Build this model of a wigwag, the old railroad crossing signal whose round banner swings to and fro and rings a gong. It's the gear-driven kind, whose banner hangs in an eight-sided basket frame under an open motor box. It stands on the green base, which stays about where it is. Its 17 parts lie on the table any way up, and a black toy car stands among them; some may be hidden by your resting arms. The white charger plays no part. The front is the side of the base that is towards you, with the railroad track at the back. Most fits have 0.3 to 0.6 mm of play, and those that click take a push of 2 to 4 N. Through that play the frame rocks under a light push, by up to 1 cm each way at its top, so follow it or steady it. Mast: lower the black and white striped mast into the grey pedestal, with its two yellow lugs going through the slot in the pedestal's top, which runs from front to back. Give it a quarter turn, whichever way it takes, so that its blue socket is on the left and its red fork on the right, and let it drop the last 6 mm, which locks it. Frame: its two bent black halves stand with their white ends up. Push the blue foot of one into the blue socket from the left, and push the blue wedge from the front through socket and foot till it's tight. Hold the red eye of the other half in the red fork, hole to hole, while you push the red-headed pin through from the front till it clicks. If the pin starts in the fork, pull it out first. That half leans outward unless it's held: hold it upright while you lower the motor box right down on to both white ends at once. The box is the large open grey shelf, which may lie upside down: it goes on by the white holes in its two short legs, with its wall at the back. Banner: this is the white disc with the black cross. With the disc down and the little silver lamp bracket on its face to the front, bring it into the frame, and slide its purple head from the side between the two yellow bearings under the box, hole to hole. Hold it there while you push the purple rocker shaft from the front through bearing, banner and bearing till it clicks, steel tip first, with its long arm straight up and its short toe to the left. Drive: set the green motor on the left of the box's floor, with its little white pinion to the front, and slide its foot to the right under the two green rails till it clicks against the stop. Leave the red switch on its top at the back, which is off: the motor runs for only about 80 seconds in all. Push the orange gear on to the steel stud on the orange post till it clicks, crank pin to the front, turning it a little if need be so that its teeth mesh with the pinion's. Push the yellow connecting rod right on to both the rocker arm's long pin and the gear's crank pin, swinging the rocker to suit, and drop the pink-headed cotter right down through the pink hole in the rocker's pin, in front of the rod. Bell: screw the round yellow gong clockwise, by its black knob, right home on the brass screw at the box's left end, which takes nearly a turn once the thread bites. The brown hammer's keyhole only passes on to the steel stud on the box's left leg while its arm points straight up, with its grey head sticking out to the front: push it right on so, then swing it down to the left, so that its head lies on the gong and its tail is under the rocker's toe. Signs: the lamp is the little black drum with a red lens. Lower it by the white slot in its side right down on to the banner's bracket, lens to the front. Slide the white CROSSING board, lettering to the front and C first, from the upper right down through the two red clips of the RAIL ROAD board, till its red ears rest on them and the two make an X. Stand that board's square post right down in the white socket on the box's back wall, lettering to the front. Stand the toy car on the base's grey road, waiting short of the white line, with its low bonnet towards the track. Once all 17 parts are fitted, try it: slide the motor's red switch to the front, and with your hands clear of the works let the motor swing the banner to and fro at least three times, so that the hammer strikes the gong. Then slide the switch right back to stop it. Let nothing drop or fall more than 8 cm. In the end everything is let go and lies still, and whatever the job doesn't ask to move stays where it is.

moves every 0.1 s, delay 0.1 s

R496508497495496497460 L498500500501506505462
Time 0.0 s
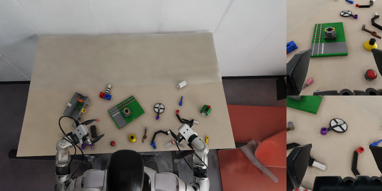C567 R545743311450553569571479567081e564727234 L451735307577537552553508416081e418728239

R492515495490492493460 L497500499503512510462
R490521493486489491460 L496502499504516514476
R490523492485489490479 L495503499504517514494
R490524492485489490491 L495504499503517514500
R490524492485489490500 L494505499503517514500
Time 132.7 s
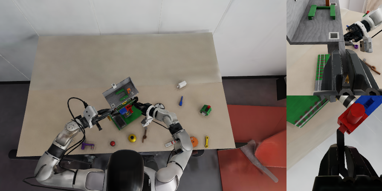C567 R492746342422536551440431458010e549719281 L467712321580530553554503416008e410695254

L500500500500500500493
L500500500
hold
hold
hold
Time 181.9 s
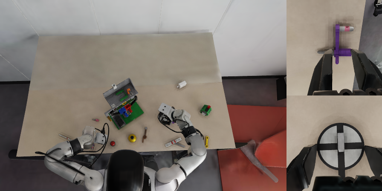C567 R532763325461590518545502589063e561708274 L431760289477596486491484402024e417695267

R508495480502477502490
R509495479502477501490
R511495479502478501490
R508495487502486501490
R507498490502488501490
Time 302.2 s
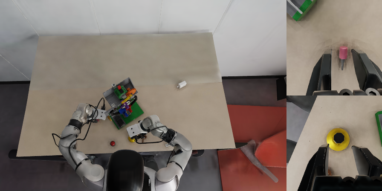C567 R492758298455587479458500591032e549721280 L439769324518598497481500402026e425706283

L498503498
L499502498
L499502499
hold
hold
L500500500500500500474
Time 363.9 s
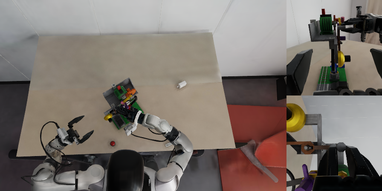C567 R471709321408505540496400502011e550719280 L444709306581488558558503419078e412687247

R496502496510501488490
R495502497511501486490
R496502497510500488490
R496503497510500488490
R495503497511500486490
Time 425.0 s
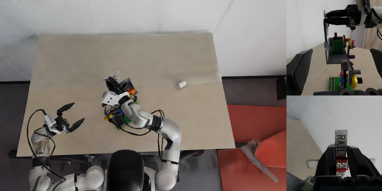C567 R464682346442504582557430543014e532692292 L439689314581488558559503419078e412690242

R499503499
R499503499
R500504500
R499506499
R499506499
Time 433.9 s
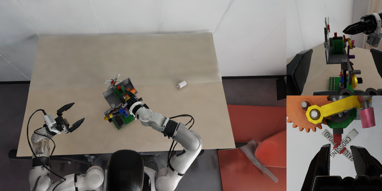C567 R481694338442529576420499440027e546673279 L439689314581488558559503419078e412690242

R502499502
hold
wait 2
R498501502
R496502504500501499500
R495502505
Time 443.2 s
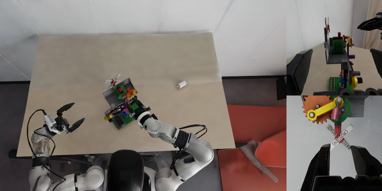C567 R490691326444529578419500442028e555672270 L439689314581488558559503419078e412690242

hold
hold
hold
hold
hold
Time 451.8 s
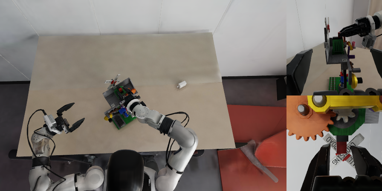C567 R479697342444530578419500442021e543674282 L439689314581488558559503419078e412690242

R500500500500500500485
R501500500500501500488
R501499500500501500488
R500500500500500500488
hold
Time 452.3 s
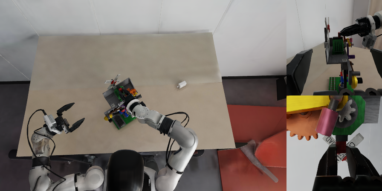C567 R479696341445529578419500442012e543674282 L439689314581488558559503419078e412690242

hold
hold
hold
hold
R499500502
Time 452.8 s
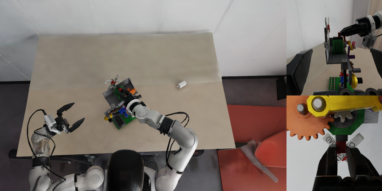C567 R479696341444530578419500442012e542674282 L439689314581488558559503419078e412690242

R498500504
R496500505
R496500506
R496500506
R496500506
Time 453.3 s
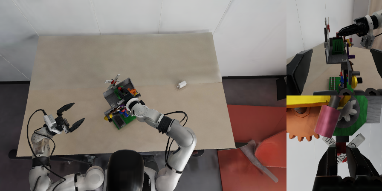C567 R478697343444530578419500442012e541674283 L439689314581488558559503419078e412690242

R496500506
R496500506
R496499506
R496499506
R497500504
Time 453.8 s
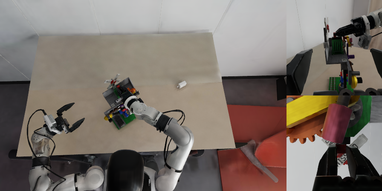C567 R476697345444530577419500442012e539674284 L439689314581488558559503419078e412690242

R500500500
R500500500
hold
hold
hold
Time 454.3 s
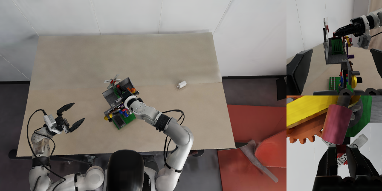C567 R476697345444530577419500442012e539674284 L439689314581488558559503419078e412690242

R499500501500500500517
R499500501500500500517
R499500501500500500513
R498502499
R499502499
hold
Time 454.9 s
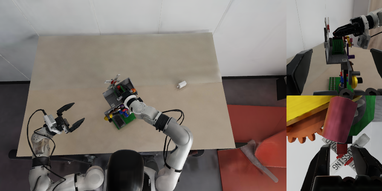C567 R476696346445530578419500442028e539674284 L439689314581488558559503419078e412690242

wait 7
R506496492
R513493484
R515491477
R512490474
R510491475
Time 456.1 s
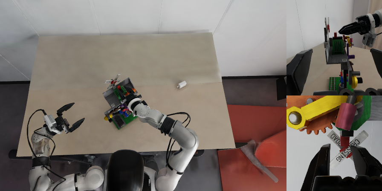C567 R481695341446530578418500443028e544673280 L439689314581488558559503419078e412690242

R508492478
R506494481
R503496488
R502497490
R502496491
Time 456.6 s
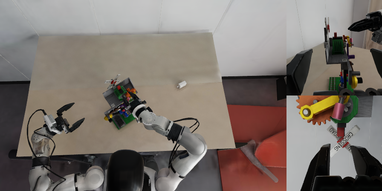C567 R485692334445530578418500442028e550671275 L439689314581488558559503419078e412690242

R503495491
R502496491
R503496492
R503496492
R502497493
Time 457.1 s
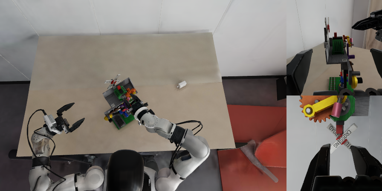C567 R488691331445530578418500442028e552671273 L439689314581488558559503419078e412690242

R500498495
R499499497
R499499498
R499498498
R499498499
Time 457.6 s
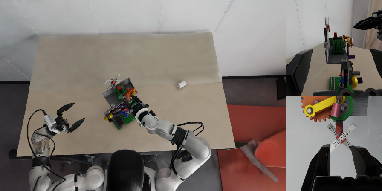C567 R488691330445530578419500442028e553671272 L439689314581488558559503419078e412690242

R499498499
hold
hold
hold
hold
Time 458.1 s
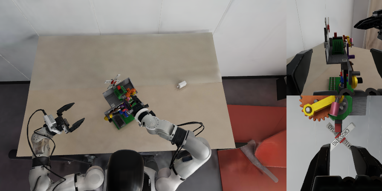C567 R488690329444530578419500442028e553671272 L439689314581488558559503419078e412690242

hold
hold
hold
hold
hold
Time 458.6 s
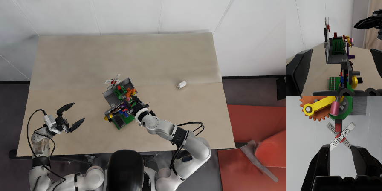C567 R488690329444530578419500442028e553671272 L439689314581488558559503419078e412690242

hold
hold
hold
hold
hold
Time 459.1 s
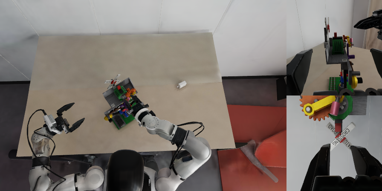C567 R488690329444530578419500442028e553671272 L439689314581488558559503419078e412690242

done
